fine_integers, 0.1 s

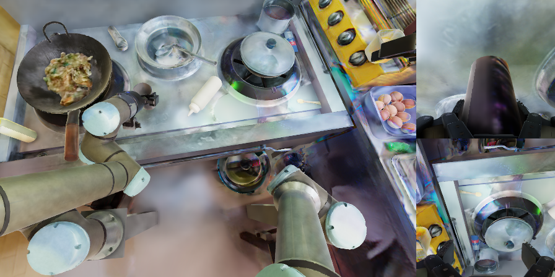R 369 -435 431, 47 -2 -88, 2 100 -1, 87. L 499 211 109, 69 -13 -71, 18 98 0, 68. Camera 82 16 753, 32 -6 -94, -6 -100 4
36935,-43462,43073,173,26465,-223,8700,49945,21055,10912,2142,23513,-939,6817

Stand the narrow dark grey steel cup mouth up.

36934,-43462,43073,173,26465,-223,8701,49929,20968,10317,2129,23517,-955,2753
